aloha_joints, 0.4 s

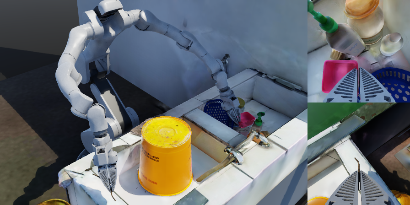R joints 16 -50 -49 -45 114 -59 -50, 678 -513 96, 38 -13 -92, -56 -82 -11, 4. L joints 3 51 58 -68 -46 57 -1, 635 477 -79, 40 20 -89, -28 -90 -33, 3. Camera 1535 -1038 1218, -61 55 -56, 67 74 0
[0.045, 0.886, 1.011, -1.180, -0.809, 1.001, -0.022, 0.03, 0.287, -0.873, -0.854, -0.780, 1.994, -1.035, -0.867, 0.03]

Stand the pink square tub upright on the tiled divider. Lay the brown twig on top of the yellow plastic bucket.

[0.037, 0.888, 0.910, -1.280, -0.915, 1.168, 0.108, 0.00, 0.251, -0.928, -0.798, -0.966, 2.130, -1.088, -1.005, 0.00]
